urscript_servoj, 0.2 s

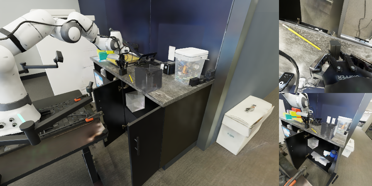R joints 21 63 8 -59 -11 131 9, 741 348 47, 16 6 -99, -36 93 0, 40. Camera 204 -797 497, 46 74 -49, 84 -54 -2
servoj([0.3600, 1.0962, 0.1342, -1.0308, -0.1856, 2.2938, 0.1613])
rq_move(139)

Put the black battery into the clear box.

servoj([0.3574, 1.0614, 0.1366, -1.0467, -0.1826, 2.2751, 0.1582])
rq_move(254)
